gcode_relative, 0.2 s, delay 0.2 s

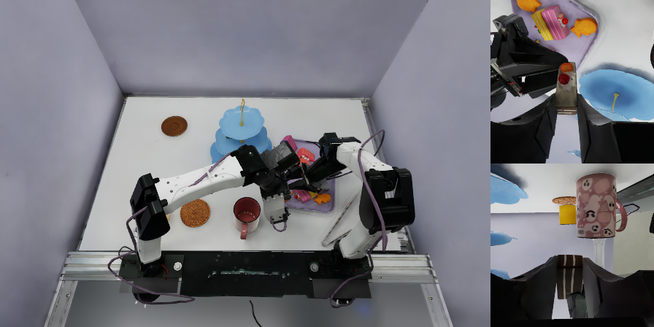R 241 -128 136, -17 75 -64, -98 -20 3, 30. L 225 -97 187, 13 -41 -90, -11 90 -43, 24. Camera -165 19 933, 52 -1 -86, 0 -100 2

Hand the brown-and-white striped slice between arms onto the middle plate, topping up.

T1 G91 G1 X3.0 Y-8.4 Z8.9 A-0.1 B-0.6 C0.8 S46.1
T2 G91 G1 X0.1 Y0.2 Z0.5 A0.0 B0.0 C0.0 S0.0
